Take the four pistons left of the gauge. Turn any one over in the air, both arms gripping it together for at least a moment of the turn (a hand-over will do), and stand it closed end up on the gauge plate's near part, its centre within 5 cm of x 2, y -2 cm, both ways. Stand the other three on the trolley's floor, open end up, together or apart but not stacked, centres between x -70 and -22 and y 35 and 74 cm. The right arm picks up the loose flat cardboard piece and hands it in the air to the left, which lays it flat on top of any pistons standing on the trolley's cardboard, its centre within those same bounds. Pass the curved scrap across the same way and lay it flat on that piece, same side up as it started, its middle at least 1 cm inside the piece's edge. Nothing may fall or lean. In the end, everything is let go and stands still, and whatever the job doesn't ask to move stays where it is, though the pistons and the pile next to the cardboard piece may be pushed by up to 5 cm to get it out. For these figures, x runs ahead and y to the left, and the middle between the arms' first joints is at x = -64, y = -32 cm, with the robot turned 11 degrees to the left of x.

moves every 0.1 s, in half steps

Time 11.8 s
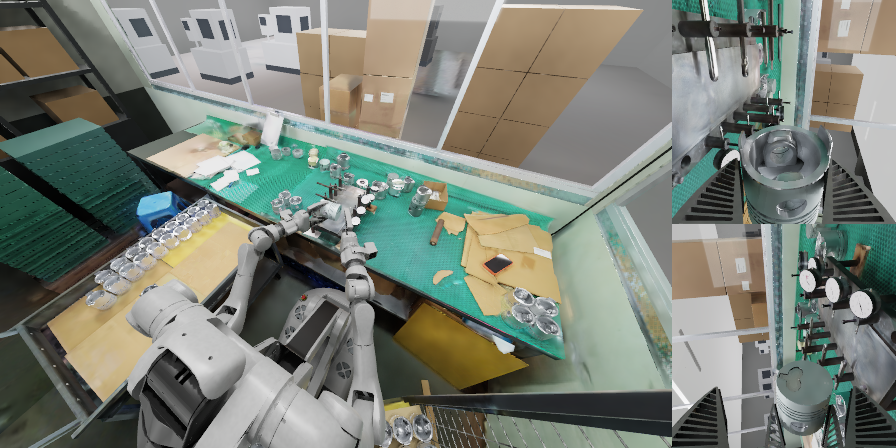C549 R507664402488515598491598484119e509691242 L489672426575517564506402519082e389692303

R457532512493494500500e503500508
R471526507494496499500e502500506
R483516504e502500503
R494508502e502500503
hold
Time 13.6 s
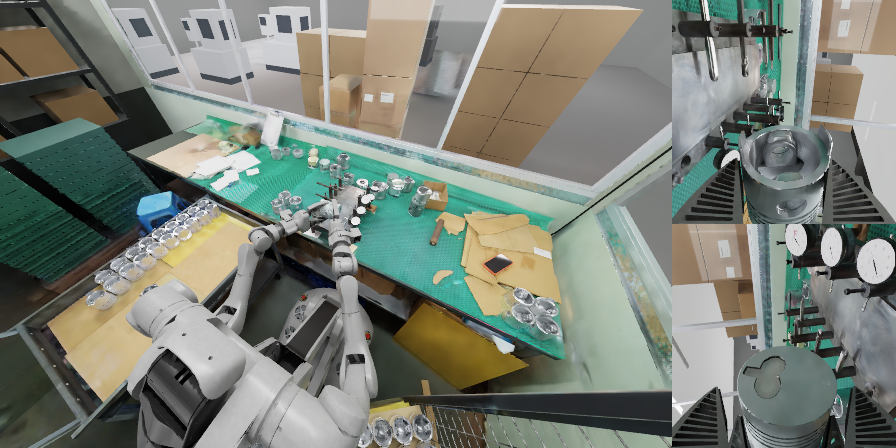C549 R495673425486518597492598480109e506688261 L489672426575517564506402519082e389692303

R498498504498500501460
R498498501500498500460
R498496501501498502460
R500496500501500502460
R500496500500500500460
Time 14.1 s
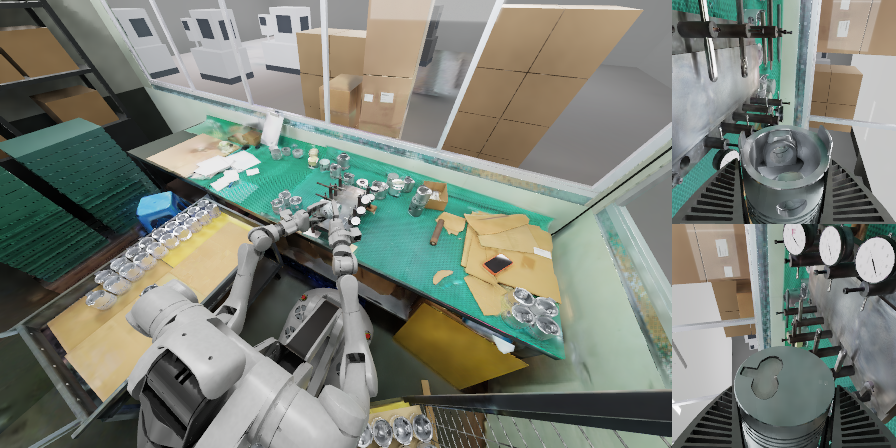C549 R495673425485519597492598479091e506688262 L489672426575517564506402519082e389692303

R500496500
R500496500
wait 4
L502502499498500501533
L502502499498500501533
L500502500500500500530
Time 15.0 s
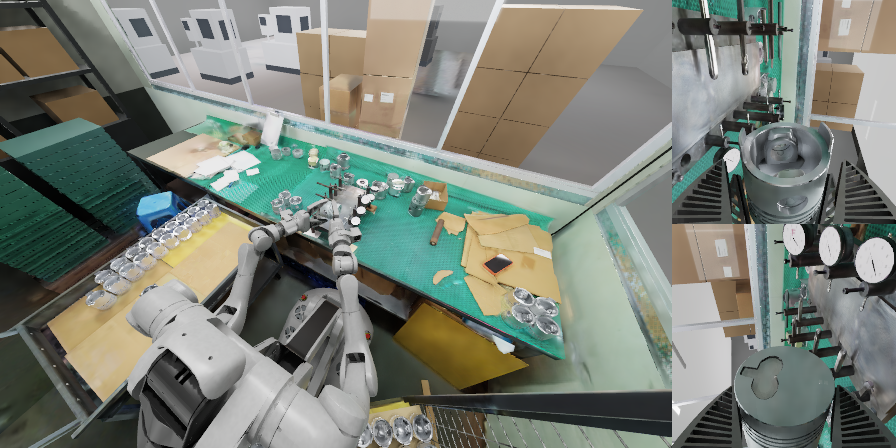C549 R495673425485519597492597479091e506688262 L489672425575517564506402519109e389692303

L497502502500498500507
L497502502
L497504502
L497504502
L450500485502498503500
L404494470504498507500
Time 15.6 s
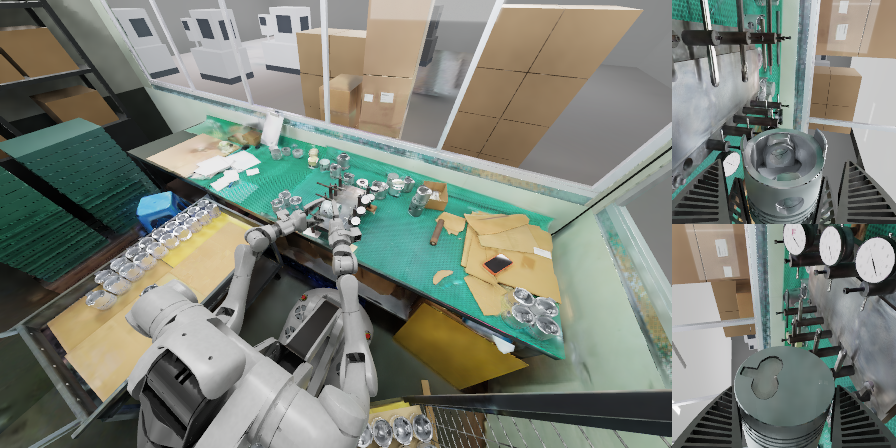C549 R495673425485519597492597479091e506688262 L482671424574517565506402519112e386691301

L391504476508494516500
L398514491514492524500e413482466
L402526515523488535500e417478476
L401538535530482545500
R500504507498494479490 L405542541530480549500
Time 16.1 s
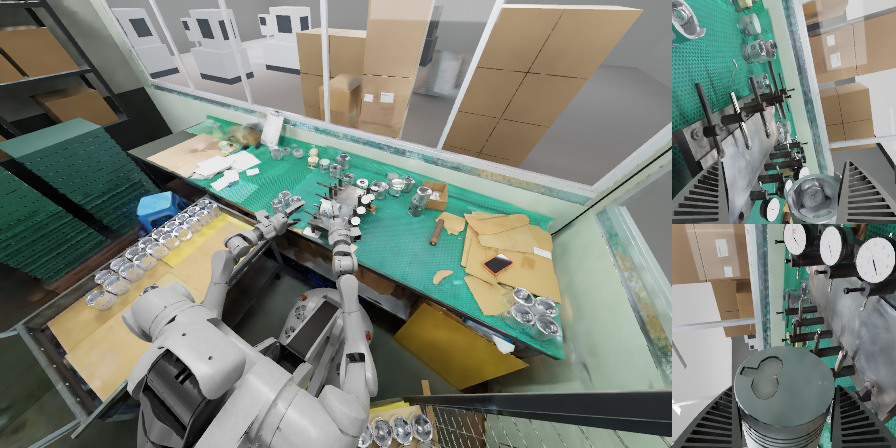C549 R494672425485520597494598479091e507687263 L456676428559523577533406503112e369688293

R502510513497488459490 L407540545531480551500
R504516517495486448490 L407542547531482551500
R507514517493486447490 L411544547528484549500
R507514517493486447490 L410552552517488551500
R509512518495488448490 L413556557509492554500
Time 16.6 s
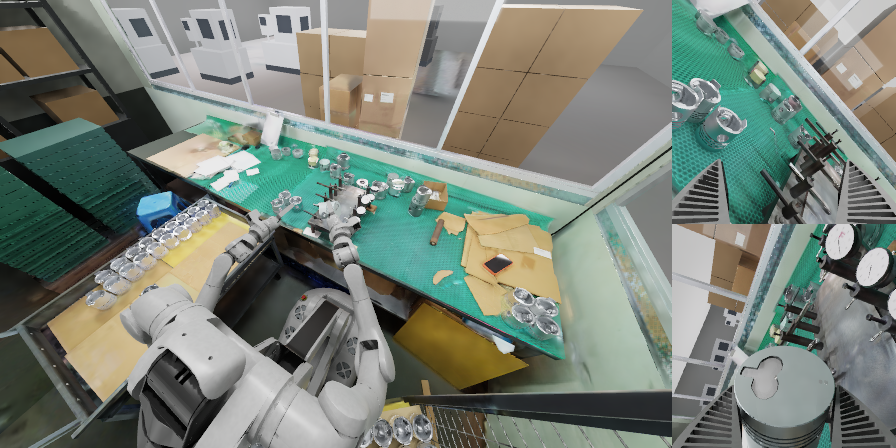C549 R494676429484530594538590478091e519681270 L432688441535526590572431492112e361683293

R512512518495488448490 L413560565501496559500
R512510518493488447490 L415562568492500560500
R512510518495488446490 L414560574489502563500
R512508518496486447490 L414558576489502563500
R515510519495488448490 L427556577489500555500
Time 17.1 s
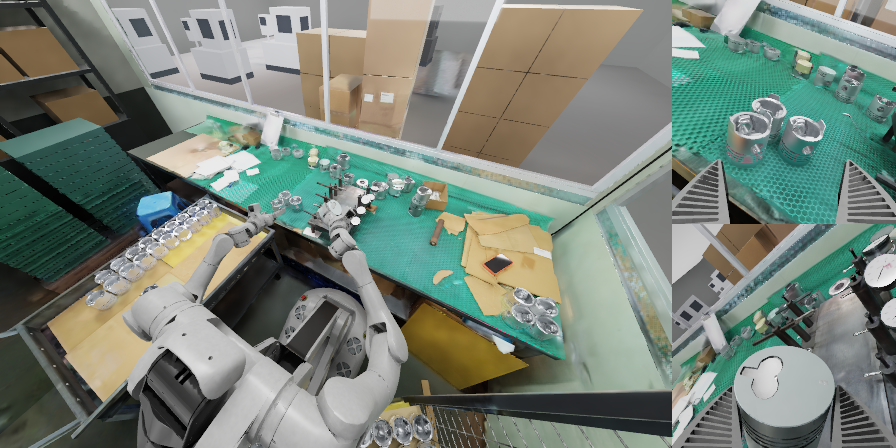C549 R494679432487540591573566481091e528673278 L412704456518546587596472495112e352675312

R518508519495488448490 L437552578490500547500
R513506520495488448490 L455538570493500533500
R514504522496488447490 L470528563495500522500
R514504522496488447490 L488516547498500511500
R514504522496490450490 L498508533
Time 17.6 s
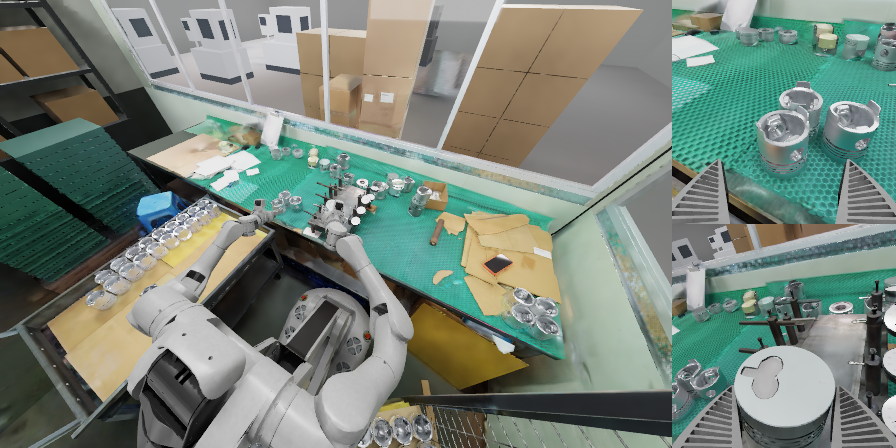C549 R496683436497549587597521491091e532662289 L402717471504555584600499496112e354667329

R513512527497492459490 L502502518
R513518530498494468490 L501496509
R511530531498496479490 L502494503
R509536532499498488490 L502494503
R510536527501502494490 L502494503
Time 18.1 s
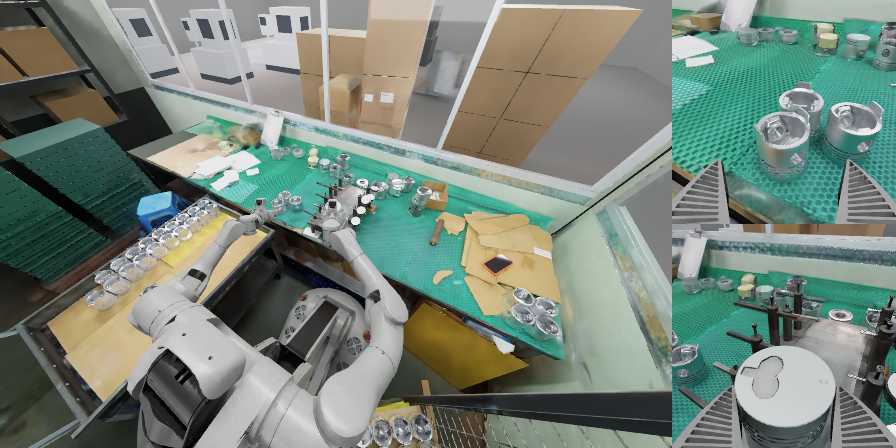C549 R497691443502551586600501497091e529657295 L402717472504554584600499496112e355667331

R510530519 L501496502
R508524512
R508524504
R508516502
R507512500
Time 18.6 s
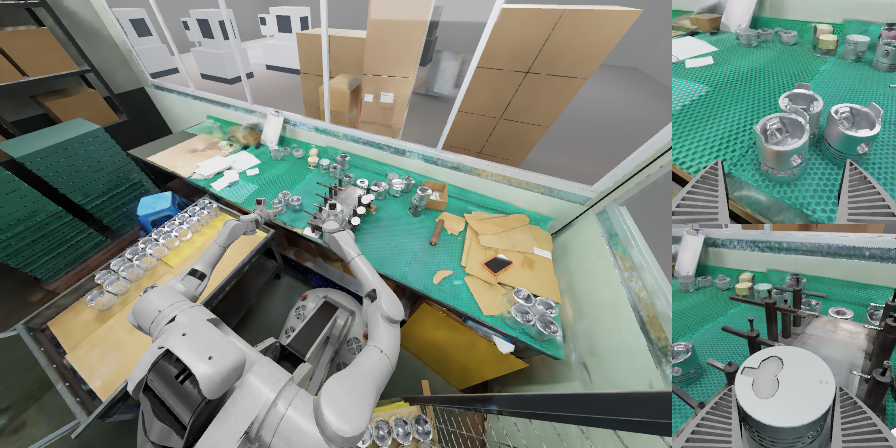C549 R497695445503550586600501496091e527658295 L402716473504554584600499496112e355667331

R507508500
R507506500
R507504500
R507504500
R507504500
R506502501
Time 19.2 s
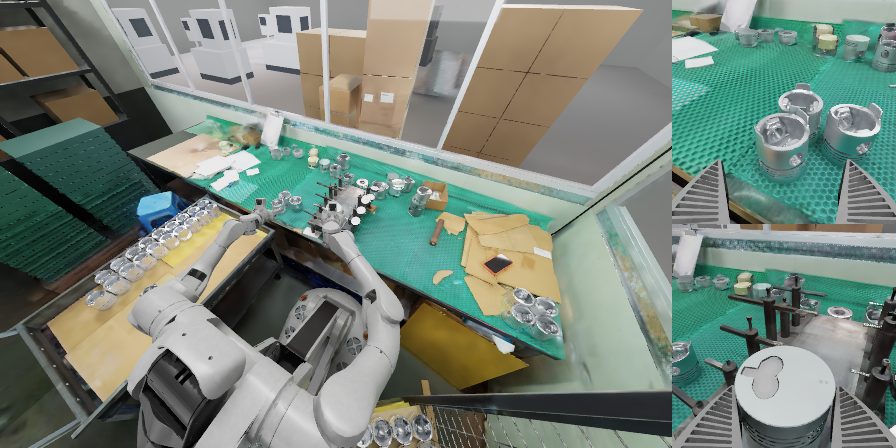C549 R498695445504550586600500496091e527658295 L402716473504554584600499496112e355667331

R504502499
hold
hold
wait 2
R500500500500500500524
R500500500500500500524
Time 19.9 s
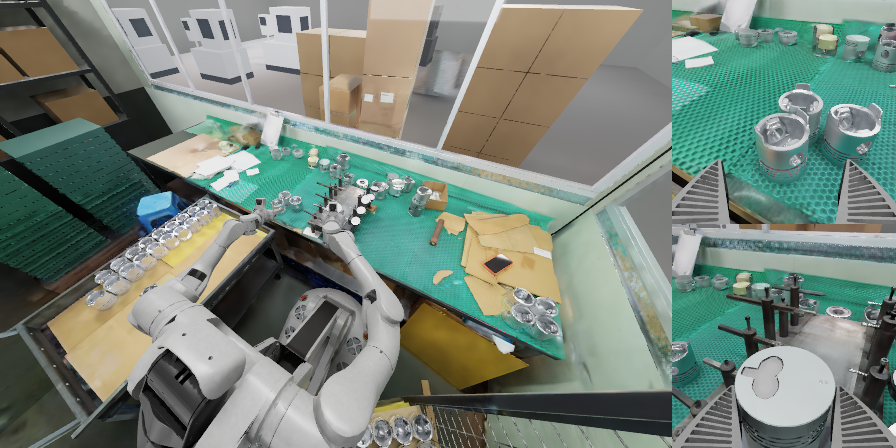C549 R498695445504550587600500495100e527658295 L402716473504554584600499496112e355667331

R500500500500500500523
R499502498500500500505
hold
R500504500
hold
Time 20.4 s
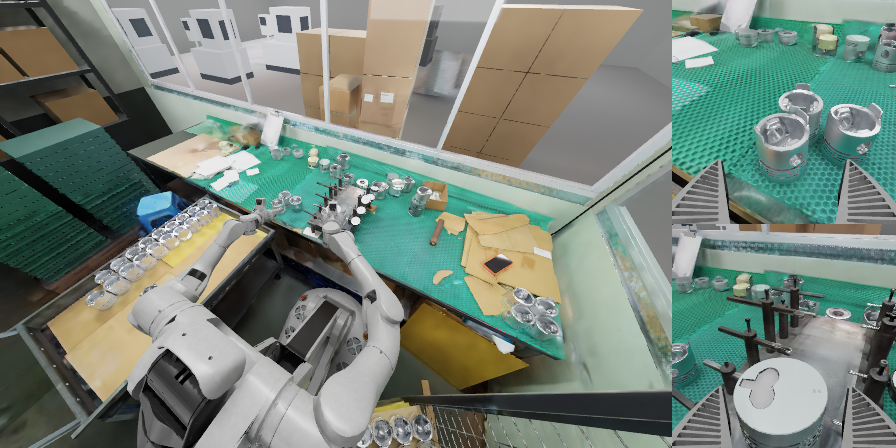C549 R498695445504550587600500495113e528658294 L402716473504554584600499496112e355667331

R498484465
R495464431
R504460411
R511468404500502500500
R519478391503508498500
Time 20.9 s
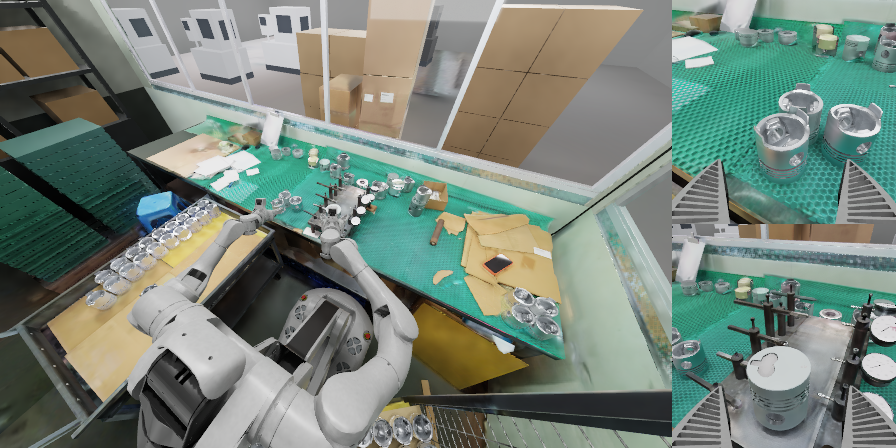C549 R499686427506548587600500493113e534663284 L402716473504554584600499496112e355667331

R522486385506512498500
R525496375507514500500
R532500371508514502500
R513534371501512502500
R498542381498510504500e383586388
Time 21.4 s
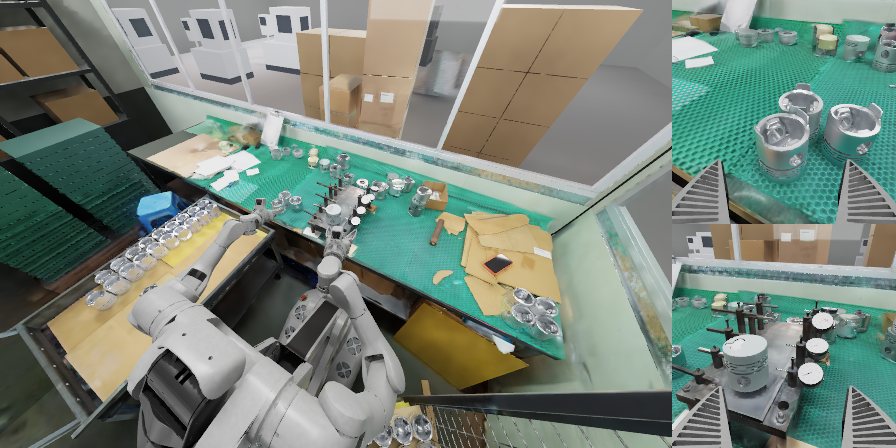C549 R508682399518540590598499481113e523683261 L402716473504554584600499496112e355667331

R492528416498506504500
R498516446499504503500
R502506474
R506502491e489506488
R506498498
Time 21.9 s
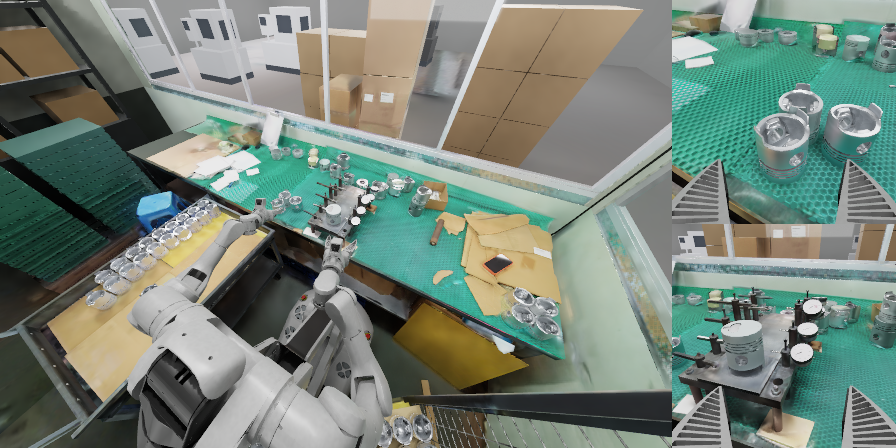C549 R508684390520541589598500478113e514689251 L402716473504554584600499496112e355667331

hold
hold
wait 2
L499520532500500500495
L500538565500500500495
L500538577502500499492
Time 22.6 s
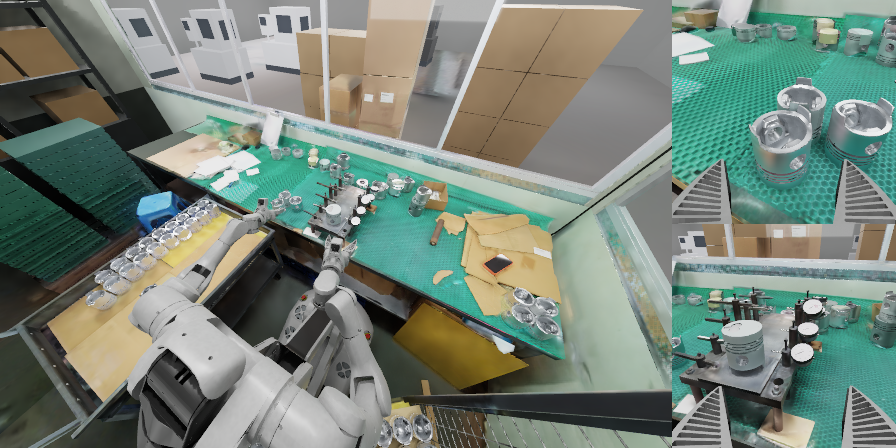C549 R508684390520541589598500478113e514689251 L402723480504555584600499495107e358665336

L498526576
L498524566
L500520558
L503516544
L504510531
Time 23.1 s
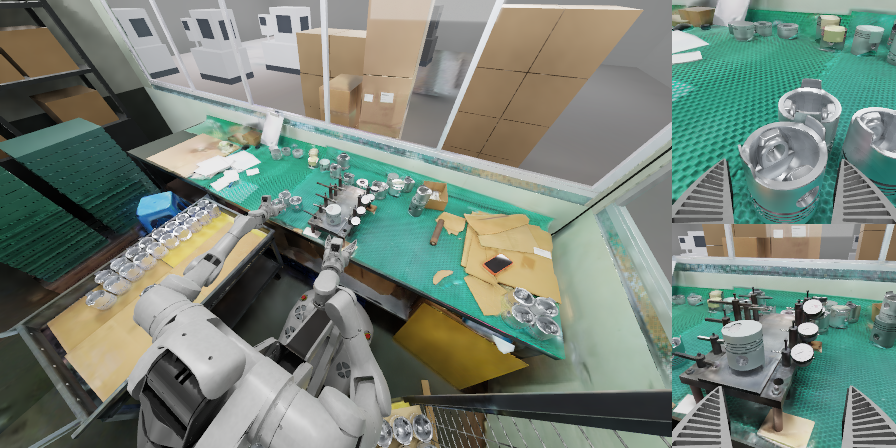C549 R508684390520541589598500478113e514689251 L402729493504554584600499496103e366662345

L503506519
L503504512
L504502507500500500460
L504500502500500500460
L503500501500500500460
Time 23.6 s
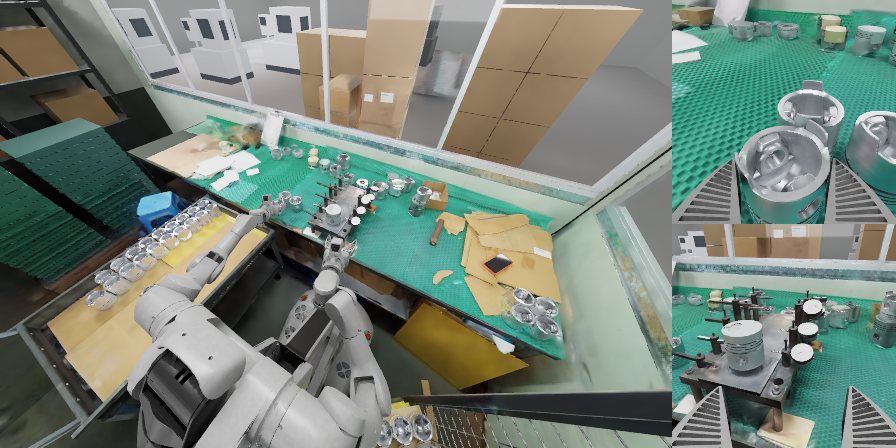C549 R508684390520541589598500478113e514689251 L402730495504554584600499496088e367661347

L503500501500500500460
L503500501500500500460
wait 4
L500476474
L496454450
L473454434500496500490
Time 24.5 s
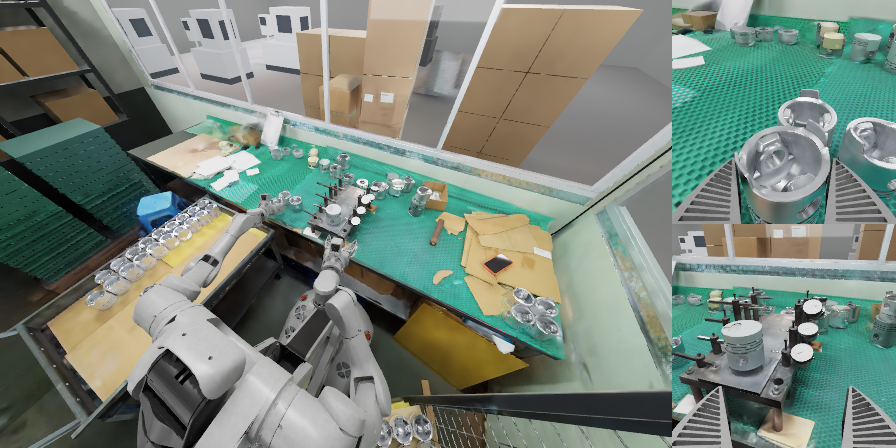C549 R508684390520541589598500478113e514689251 L401723490504553584600498497088e363663342

L456472426498492501490
L427494433499488503490
L409508443498484501490
L386520455498480501490
L379524465500478500490
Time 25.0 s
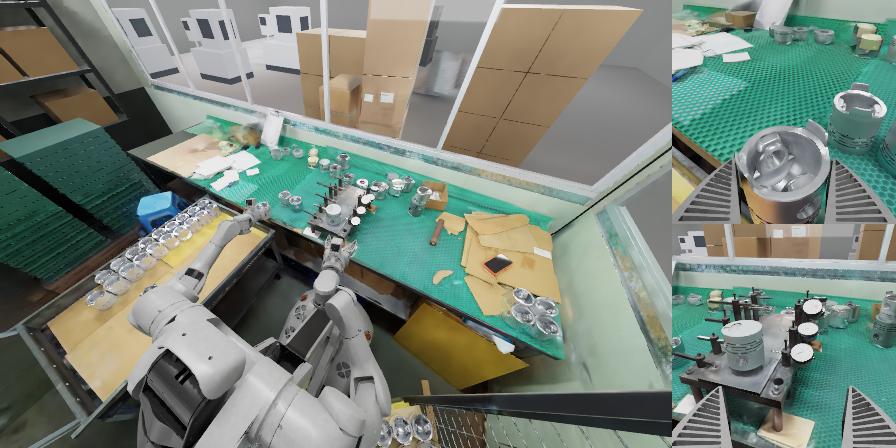C549 R508684390520541589598500478113e514689251 L380722477492554584599499510088e353666329

L372528470500476500490
L372526470500476500490
L372526470500476500490
L369524469499474498490
L369524469499474498490
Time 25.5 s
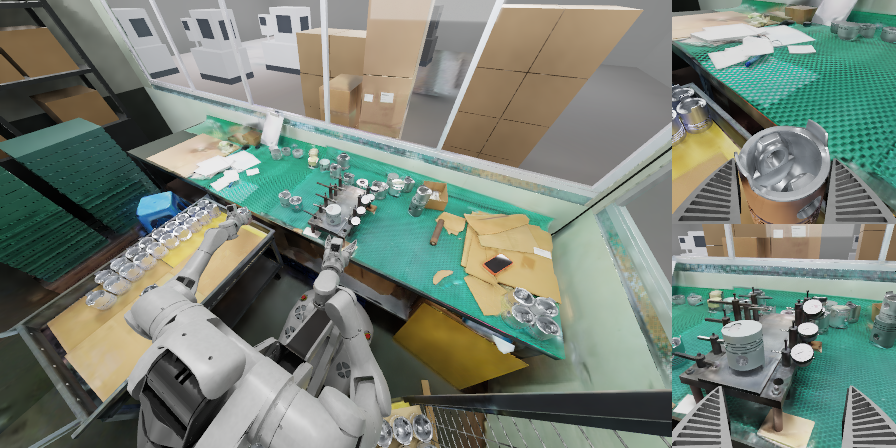C549 R508684390520541589598500478113e514689251 L348727470475554580595498531088e348666321

L370522471500474500490
L370524471500476500490
L367520473501476502490
L369520472501476502490
L374520473501476502490
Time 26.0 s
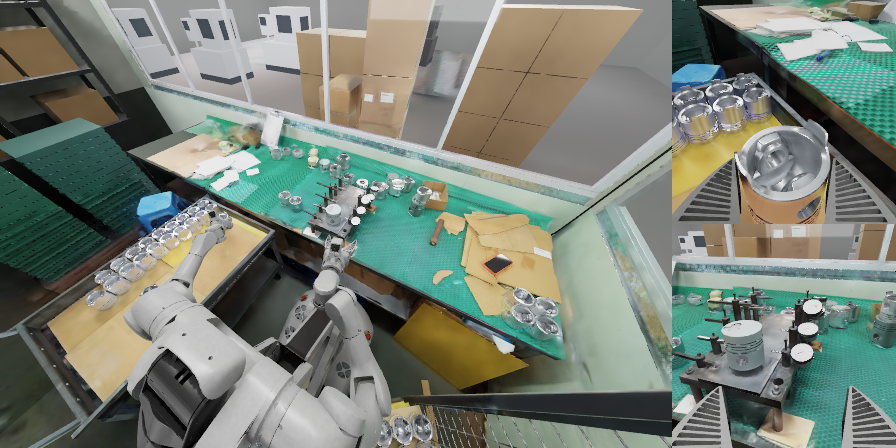C549 R508684390520541589598500478113e514689251 L316734462458554573586498550088e346666318

L390530468501482502490
L403538466502486499490
L421556457500490500490
L435568449501494502490e504516481
L449576448e507518478
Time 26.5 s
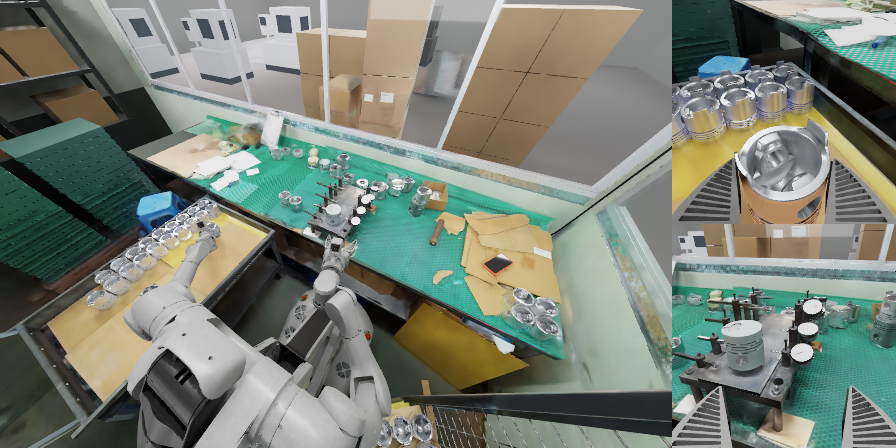C549 R508684390520541589598500478113e514689251 L297748453452554569582498558088e346667316

L452580445
L459574453
L466568460
L478552474
L486538486
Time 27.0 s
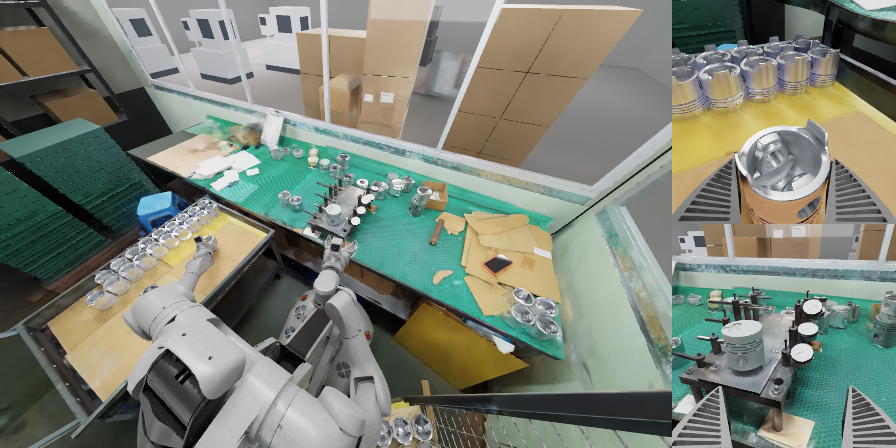C549 R508684390520541589598500478113e514689251 L289765442452555569581499558088e348670315

L491524497
L494514502
L498504504
L499498506
L499496506
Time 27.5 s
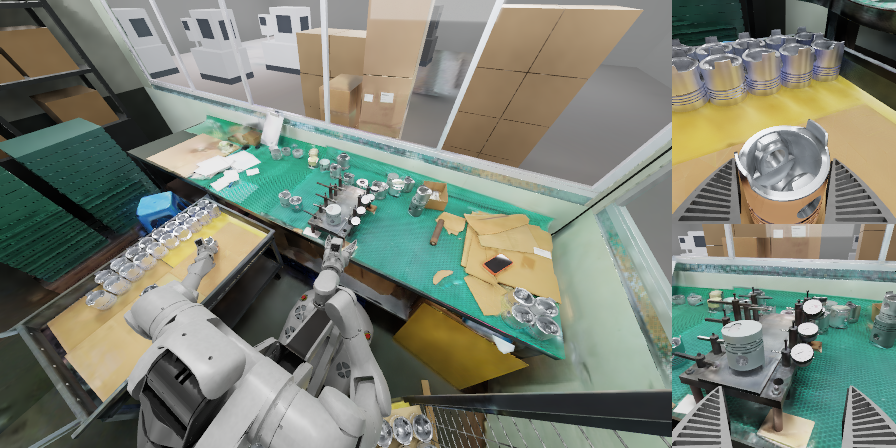C549 R508684390520541589598500478113e514689251 L289769441452554569581498558088e350670318

L499496506
L498494504
L498494504
L498494504
L498494504
L498496501
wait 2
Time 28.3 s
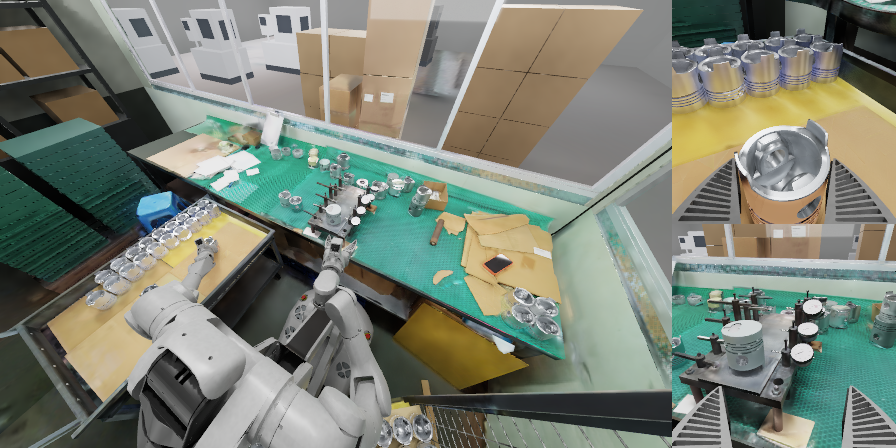C549 R508684390520541589598500478113e514689251 L289769442452554569581498558088e350670318

hold
hold
L500500500500500500519
L500500500500500500519
L500500500500500500518
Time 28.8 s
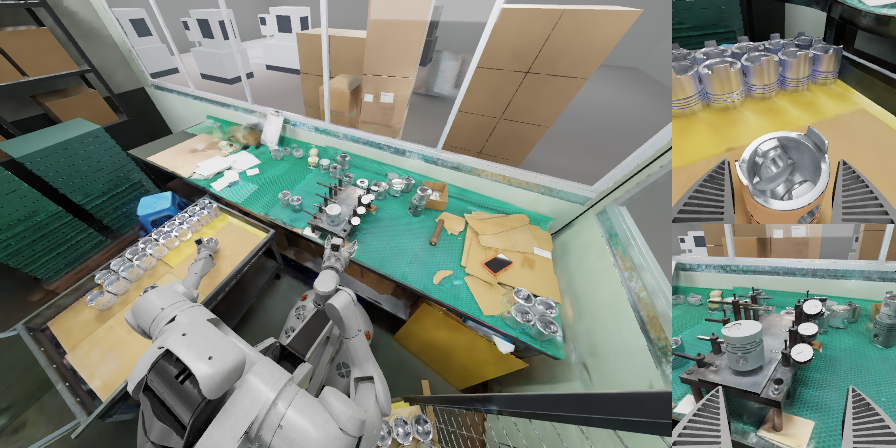C549 R508684390520541589598500478113e514689251 L288768442452553569581498558101e350670318

L501504497497500499505
L501504497
L498504497
L498504497
L513474480
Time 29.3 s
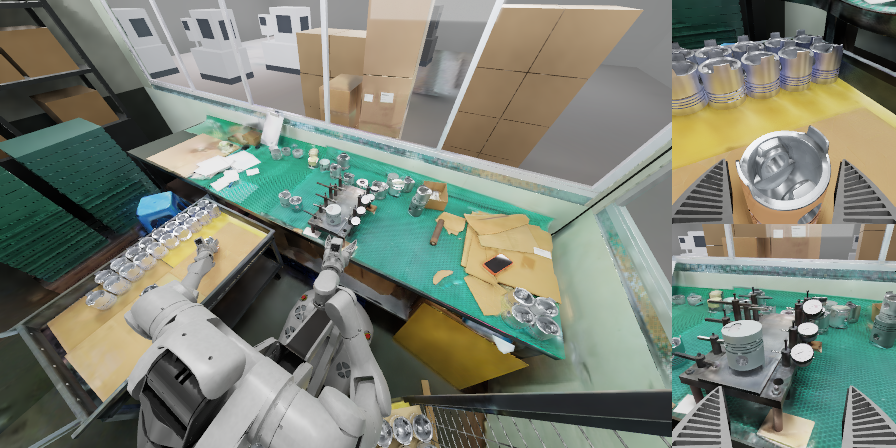C549 R508684390520541589598500478113e514689251 L289767442452554569581498558104e349670316

L528440462
L541434454
L547442455
L564442477500506500500
L577442492500508500500
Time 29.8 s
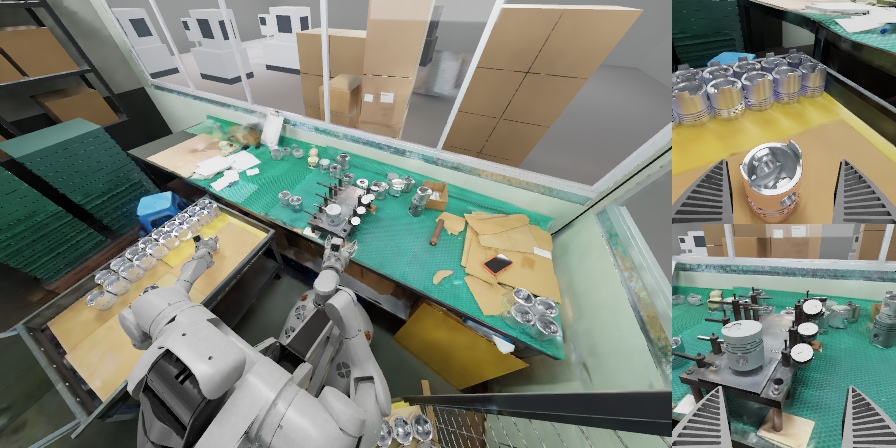C549 R508684390520541589598500478113e514689251 L300750435453553570582498557104e343670298

L593442513500510500500
L603442528500512500500
L613444536502514499500
L615442539502514499500
L618438544502514499500
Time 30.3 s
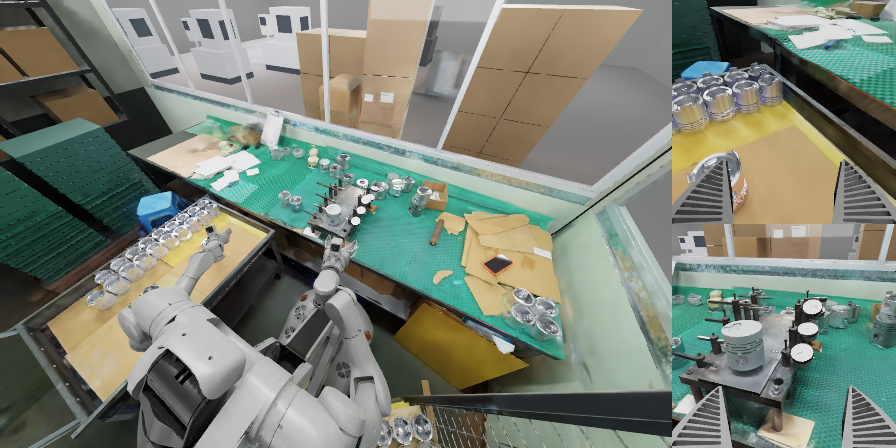C549 R508684390520541589598500478113e514689251 L325735442460553575587499548104e343670298

L616436545503514501500
L616440545503514501500
L618444544502514499500
L622452544503514498500e541528540
L627460543504514499500e550534539
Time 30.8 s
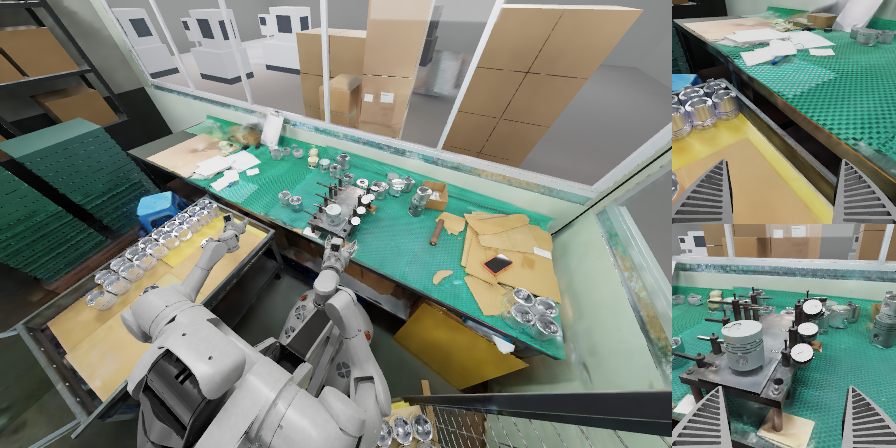C549 R508684390520541589598500478113e514689251 L354723452468551580593499538104e349673307

L632474540504514499504
L631478538504516499505
L627480536503516501505
L625480537503514501500e564526542
L625480540503514501500e573528541
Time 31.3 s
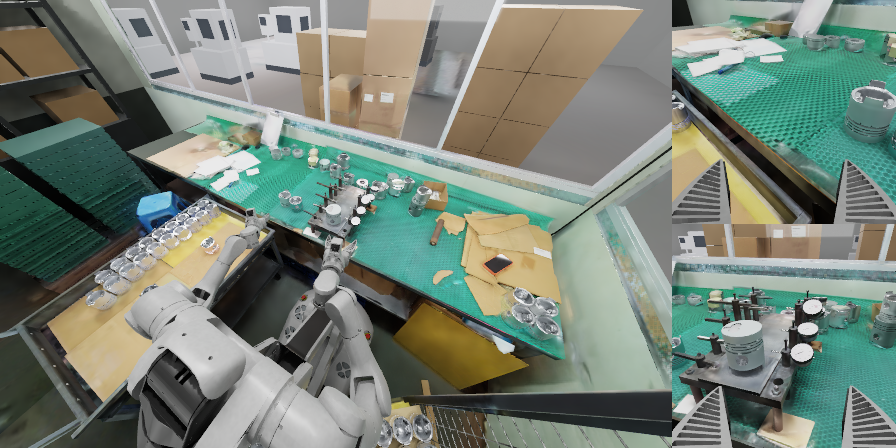C549 R508684390520541589598500478113e514689251 L386720460478549584597499525109e361679317

L637486536502516496500
L634484536503516498505
L630484536503514501505
L624484545504514499505e573506548
L618484551504512499500e577502547
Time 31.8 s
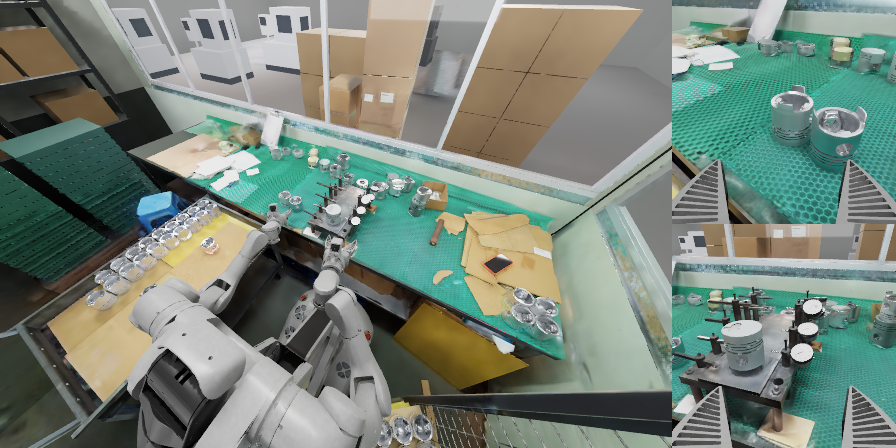C549 R508684390520541589598500478113e514689251 L417718469489548587599499512114e376681328

L607496546501510497500
L589494547501506497500
L556492542
L539494534
L519494521
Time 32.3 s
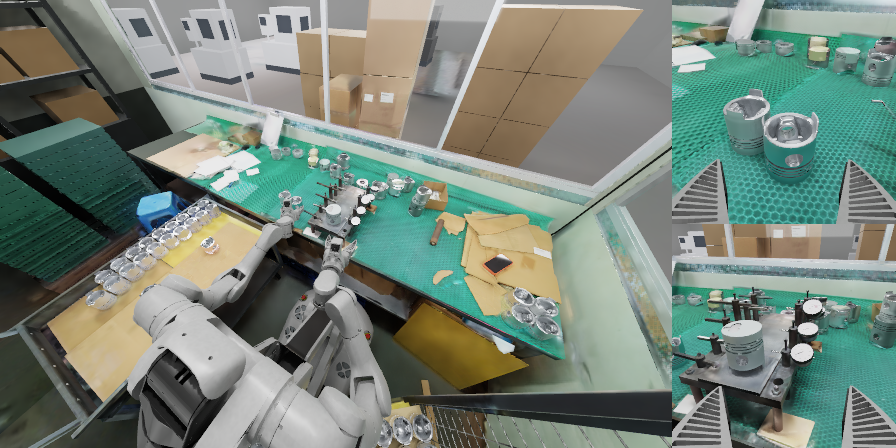C549 R508684390520541589598500478113e514689251 L432719478492548587600499509114e387679337

L513492508e513502501
L512494504e509504496
L513496501
L507498500
L507498500
L506498501
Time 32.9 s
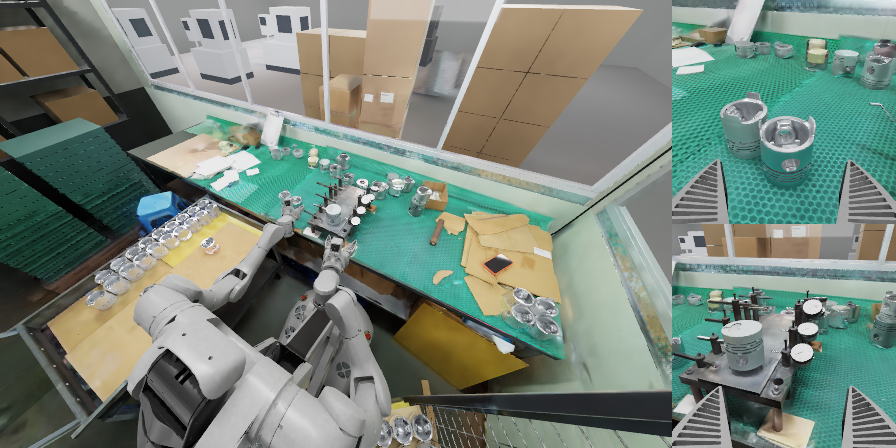C549 R508684390520541589598500478113e514689251 L433718479493547588600498509114e389679337

L504500499
hold
hold
L500522536500502500490
L498542573500502500490
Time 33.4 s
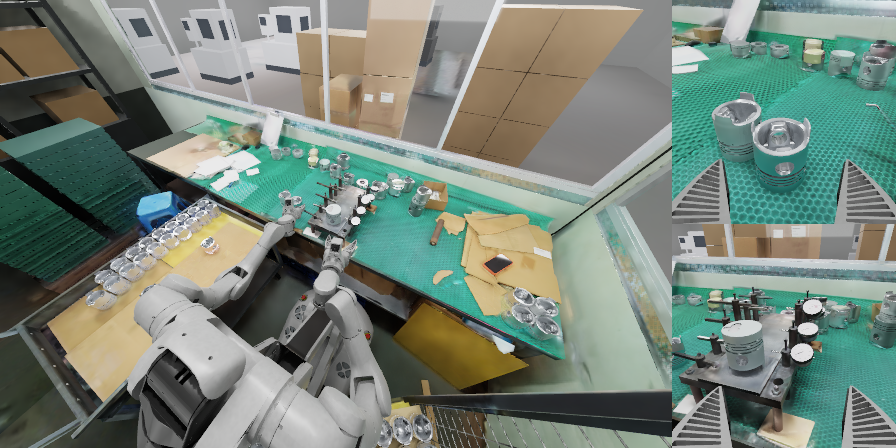C549 R508684390520541589598500478113e514689251 L434720483495547588600497507107e390677340

L486548584499498503492
L487544578
L491520566
L490508554
L492502534
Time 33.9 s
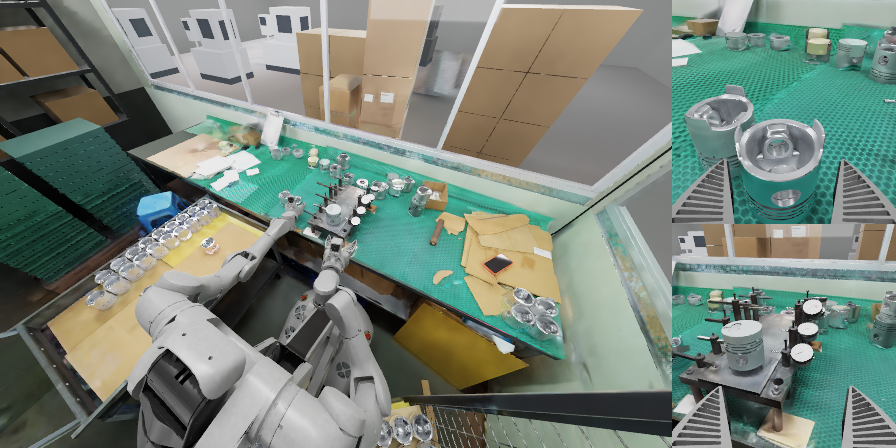C549 R508684390520541589598500478113e514689251 L433730498494548587600498508103e397667352

L493496522
L496496512503500501460
L497496507503500501460
L499496503500500500460
L497496502500500500460
